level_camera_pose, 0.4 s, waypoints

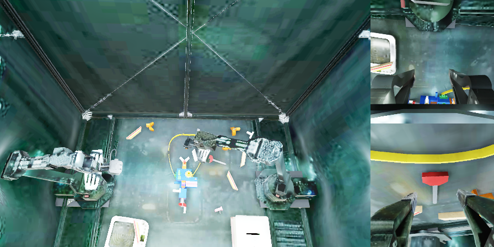R 157 1176 391, 34 93 -12, 33 0 94, 51. L -320 946 230, 13 99 1, -1 -1 100, 51. Camera 1231, 2 90 44, 100 -2 0
R539794348534593488533500594051 L420737308513599501499499600051

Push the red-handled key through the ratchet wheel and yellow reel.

R540799348535593487533500594052 L421739307509600501500499600052
